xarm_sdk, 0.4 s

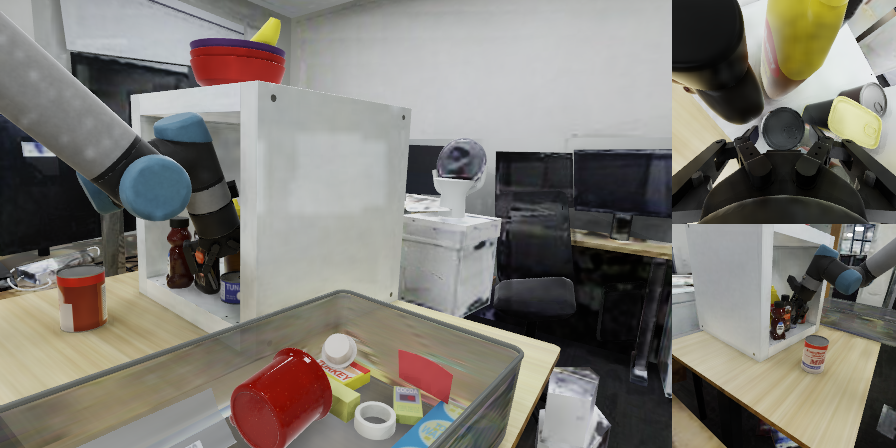R 644 -23 85, 40 1 -92, 69 -66 29, 78. Camera 140 -600 330, 80 57 -18, 58 -81 4
arm.set_servo_cartesian([644.1, -22.7, 85.4, 162.4, -16.0, 51.0])
arm.set_gripper_position(783)

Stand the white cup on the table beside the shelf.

arm.set_servo_cartesian([626.1, -27.2, 98.4, 162.4, -16.0, 50.8])
arm.set_gripper_position(775)
